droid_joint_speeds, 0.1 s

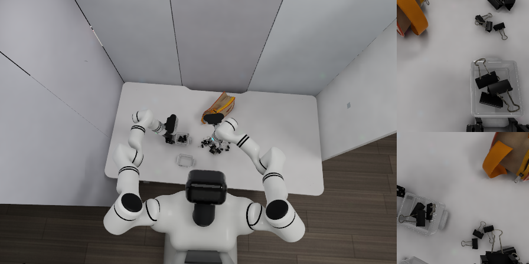R joints 57 115 -114 -63 -133 -80 215, 351 -31 72, 5 18 -98, 23 -96 -16, 32. L joints -52 -105 90 23 123 71 -78, 393 174 17, 0 -33 -94, -100 8 -2, 39. Camera 15 12 1276, 32 2 -95, 4 -100 0

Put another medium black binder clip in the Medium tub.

[0.03, 0.17, 0.09, 0.08, -0.03, 0.28, 0.19, 0.99, 0.00, 0.00, 0.00, 0.00, 0.00, 0.00, 0.00, 1.00]
